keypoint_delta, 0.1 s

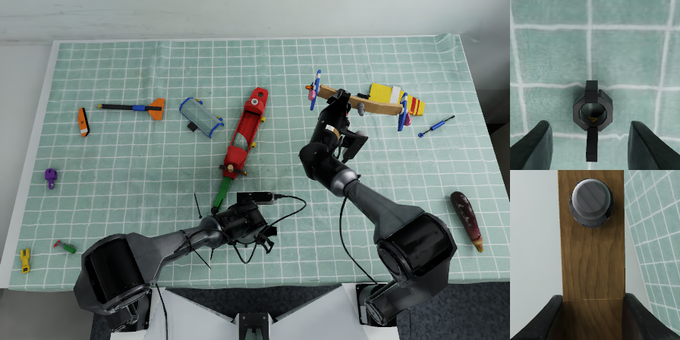R 210 719 460, 37 31 88, -22 95 -24, 30. L -20 883 152, -3 100 -1, 100 3 2, 41. Camera 928, 0 93 36, 100 0 0

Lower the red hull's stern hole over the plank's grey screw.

R500500500497512497503488503 L500498500505500500496500500
